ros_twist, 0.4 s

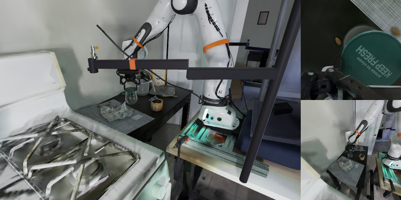R 570 44 111, 0 1 -100, 87 49 0, 86. Camera -190 904 539, 51 -75 -41, -83 -56 0

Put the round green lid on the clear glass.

twist: {linear: {x: 0.000, y: -0.001, z: 0.000}, angular: {x: 0.00, y: 0.00, z: 0.00}}
gripper: {position: 0.076}
